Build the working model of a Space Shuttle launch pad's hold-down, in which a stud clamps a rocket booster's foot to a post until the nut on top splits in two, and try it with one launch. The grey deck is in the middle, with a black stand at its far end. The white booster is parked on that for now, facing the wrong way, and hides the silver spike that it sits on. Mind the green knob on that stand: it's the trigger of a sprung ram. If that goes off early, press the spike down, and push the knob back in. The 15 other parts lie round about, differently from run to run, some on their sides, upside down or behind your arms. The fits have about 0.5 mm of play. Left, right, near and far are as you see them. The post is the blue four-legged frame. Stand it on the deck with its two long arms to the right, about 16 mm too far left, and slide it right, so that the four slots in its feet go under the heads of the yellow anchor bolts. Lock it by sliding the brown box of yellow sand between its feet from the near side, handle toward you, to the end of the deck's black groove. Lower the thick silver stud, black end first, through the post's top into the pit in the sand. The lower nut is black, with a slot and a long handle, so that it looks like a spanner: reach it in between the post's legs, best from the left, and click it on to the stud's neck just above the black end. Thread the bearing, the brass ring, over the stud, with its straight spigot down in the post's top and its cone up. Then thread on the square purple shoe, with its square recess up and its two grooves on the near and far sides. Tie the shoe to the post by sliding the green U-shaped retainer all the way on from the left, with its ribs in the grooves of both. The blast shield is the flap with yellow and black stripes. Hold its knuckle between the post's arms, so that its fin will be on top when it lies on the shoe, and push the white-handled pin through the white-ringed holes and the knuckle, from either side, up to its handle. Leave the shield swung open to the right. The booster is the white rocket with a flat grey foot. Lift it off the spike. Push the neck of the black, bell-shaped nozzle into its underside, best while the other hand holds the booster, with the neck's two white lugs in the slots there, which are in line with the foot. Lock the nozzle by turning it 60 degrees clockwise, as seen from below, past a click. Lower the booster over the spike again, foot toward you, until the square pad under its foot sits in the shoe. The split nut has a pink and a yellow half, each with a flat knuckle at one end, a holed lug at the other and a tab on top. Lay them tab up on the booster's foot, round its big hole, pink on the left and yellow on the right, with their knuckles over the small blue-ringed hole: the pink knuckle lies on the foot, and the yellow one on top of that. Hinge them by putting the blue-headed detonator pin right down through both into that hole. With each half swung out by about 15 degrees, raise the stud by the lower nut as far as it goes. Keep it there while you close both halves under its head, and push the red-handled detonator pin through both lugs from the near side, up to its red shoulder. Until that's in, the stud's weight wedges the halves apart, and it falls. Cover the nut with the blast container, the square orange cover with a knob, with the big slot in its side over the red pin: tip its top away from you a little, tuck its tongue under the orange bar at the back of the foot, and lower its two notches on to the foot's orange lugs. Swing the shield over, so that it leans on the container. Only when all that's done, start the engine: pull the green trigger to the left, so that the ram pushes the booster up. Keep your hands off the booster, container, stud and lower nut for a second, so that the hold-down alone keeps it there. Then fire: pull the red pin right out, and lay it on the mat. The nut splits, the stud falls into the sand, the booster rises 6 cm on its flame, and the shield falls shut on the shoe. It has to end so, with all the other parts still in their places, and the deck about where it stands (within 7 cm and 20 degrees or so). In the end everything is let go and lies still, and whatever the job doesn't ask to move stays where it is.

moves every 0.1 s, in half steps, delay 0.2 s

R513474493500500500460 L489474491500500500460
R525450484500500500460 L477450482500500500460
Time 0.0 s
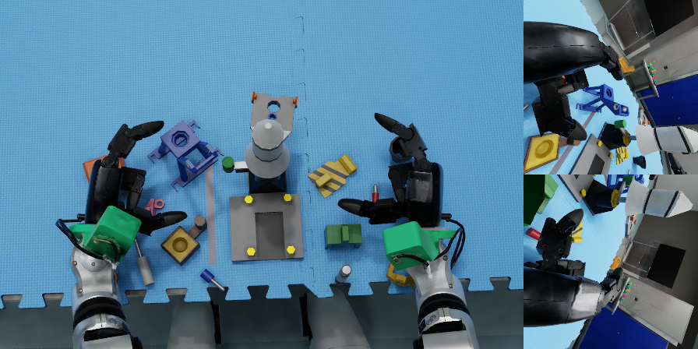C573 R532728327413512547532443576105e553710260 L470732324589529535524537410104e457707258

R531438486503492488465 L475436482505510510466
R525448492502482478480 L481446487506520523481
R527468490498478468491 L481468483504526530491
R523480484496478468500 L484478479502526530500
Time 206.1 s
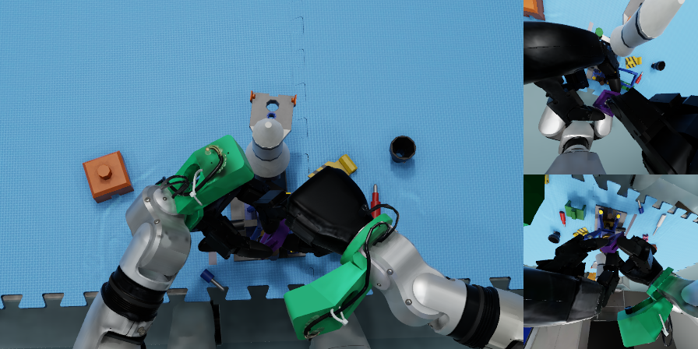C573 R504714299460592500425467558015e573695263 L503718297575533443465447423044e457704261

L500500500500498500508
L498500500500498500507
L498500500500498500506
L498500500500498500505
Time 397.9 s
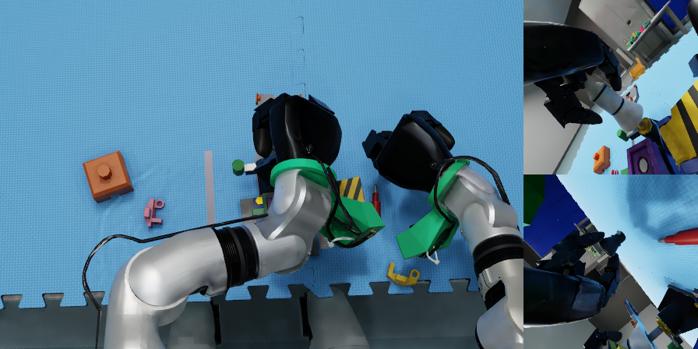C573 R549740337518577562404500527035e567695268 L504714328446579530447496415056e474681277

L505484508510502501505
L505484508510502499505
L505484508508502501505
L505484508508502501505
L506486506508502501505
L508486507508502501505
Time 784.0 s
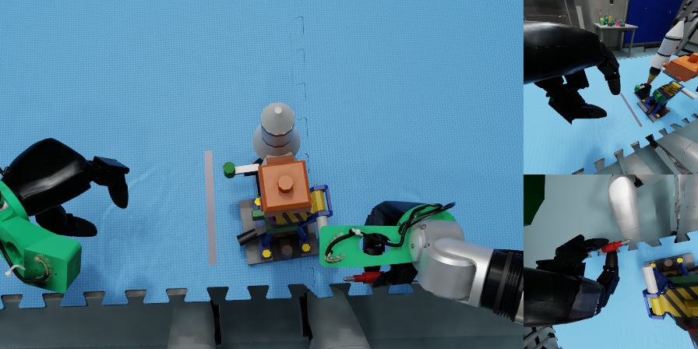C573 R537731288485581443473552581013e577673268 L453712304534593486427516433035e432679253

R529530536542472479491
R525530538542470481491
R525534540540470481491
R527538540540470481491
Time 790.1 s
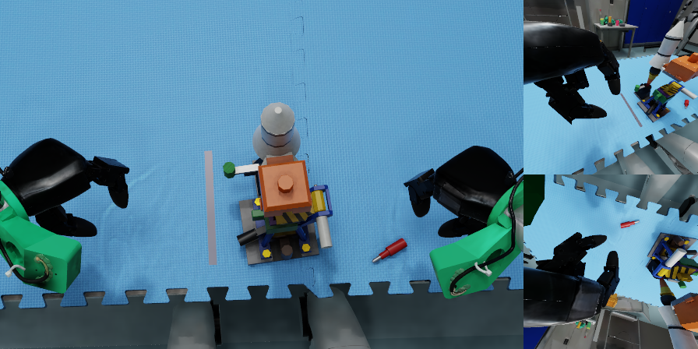C573 R553721305481597484425496566024e584665258 L453712304534593486427516433035e432679253

R497462512503496518500
R497478510503502508500
R497484508504502506500
R497486510504504506500
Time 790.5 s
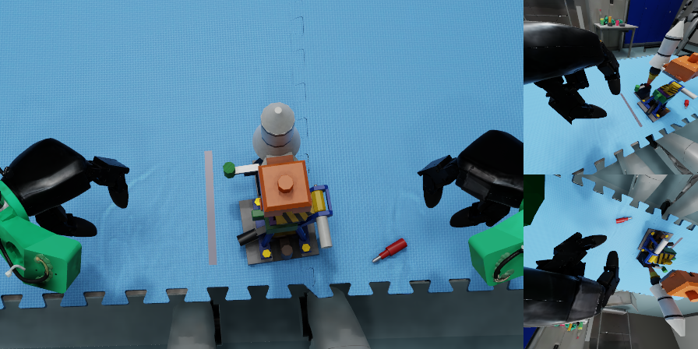C573 R554713306470593480421488560024e583666260 L453712304534593486427516433035e432679253

R497486510506504506500
R497486510504504506500
R497486510504502504500
R497488508504504504500
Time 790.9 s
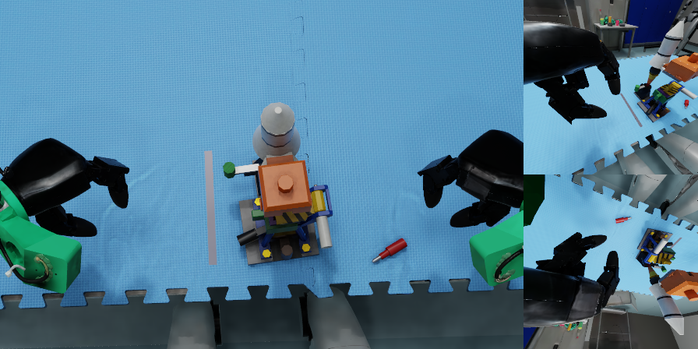C573 R554713306469593480421487560024e583666260 L453712304534593486427516433035e432679253

R497486508504504504500
R497486510504504506500
R499486510504504504500
R499486510504504504500
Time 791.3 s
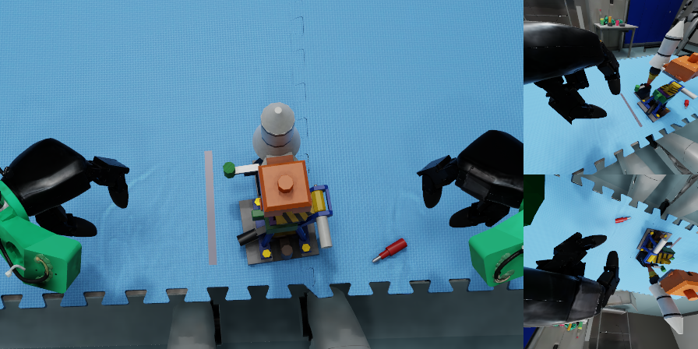C573 R554713306469593480421487560024e583666260 L453712304534593486427516433035e432679253

R497486508504502504500
R497486510504502504500
R497486510504504504500
R497486510504504506500
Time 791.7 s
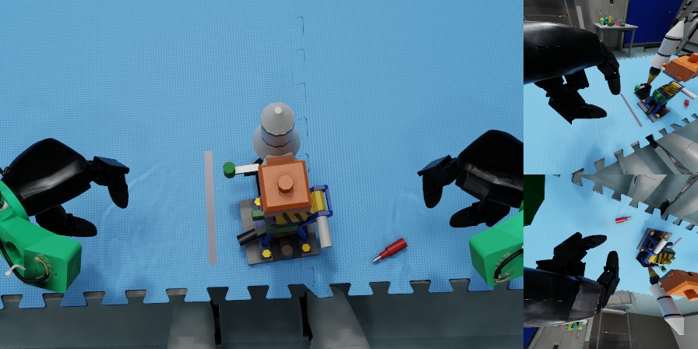C573 R554713306470593480421487560024e583666260 L453712304534593486427516433035e432679253

R497486510504504506500
R497486510506504506500
R497486510504504504500
R497486508504502504500
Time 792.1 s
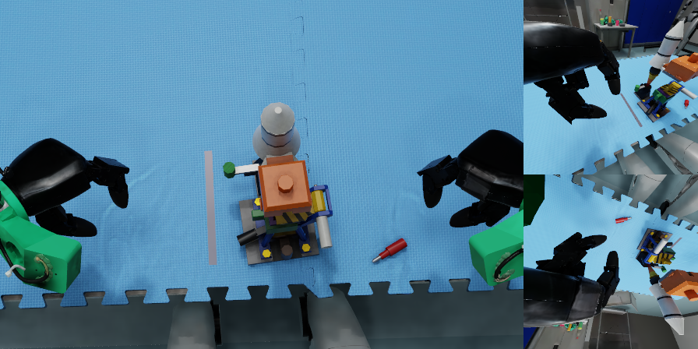C573 R554713306470593480421487560024e583666260 L453712304534593486427516433035e432679253

R499488508
R499488510504502504500
R499488510504504504500
R499488508504504504500
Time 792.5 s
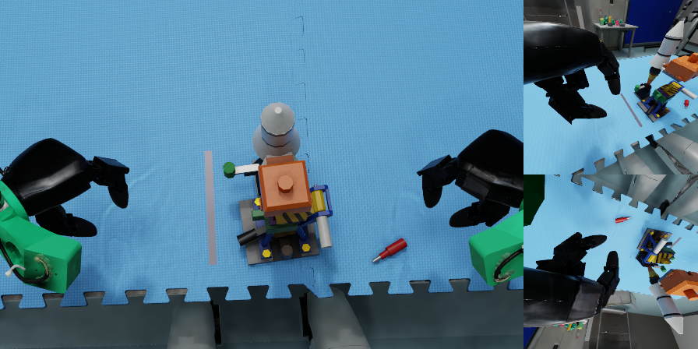C573 R554713306470593480421487560024e583666260 L453712304534593486427516433035e432679253

R497486508504504504500
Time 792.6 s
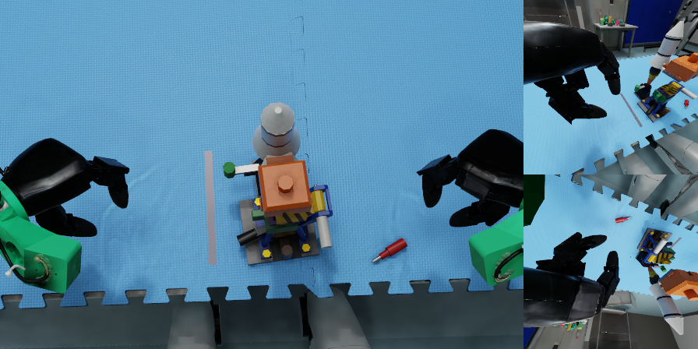C573 R554713306470593480421487560024e583666260 L453712304534593486427516433035e432679253

done
